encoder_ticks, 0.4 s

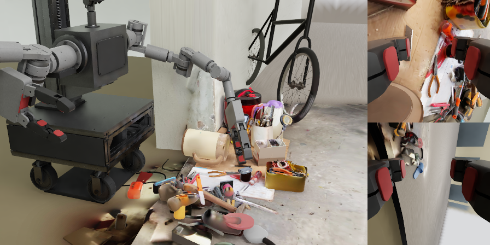R joints -24 -20 38 115 -141 -122 -142, 171 -498 411, 93 2 -36, 36 2 93, 106. L joints 14 76 8 -39 -112 41 -43, 695 179 53, 37 -47 -81, 32 -75 58, 106. Camera 1026 -1619 904, -32 88 -34, 94 34 0
1775,1817,2482,3351,447,656,430,106,2211,2915,2142,1599,771,2509,1563,106

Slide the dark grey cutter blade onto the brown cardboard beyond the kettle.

1775,1817,2482,3351,447,656,430,106,2198,2915,2142,1595,773,2524,1550,106
